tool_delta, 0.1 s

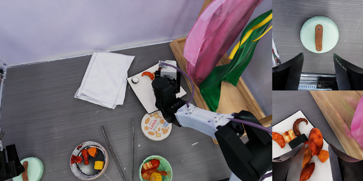R 154 685 388, 25 30 92, 96 -20 -20, 48. L -428 667 10, -7 96 28, 96 -1 27, 57. Camera 769, 0 90 43, 100 0 0

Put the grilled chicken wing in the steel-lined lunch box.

R483493525505502499501 L500500500500500500501
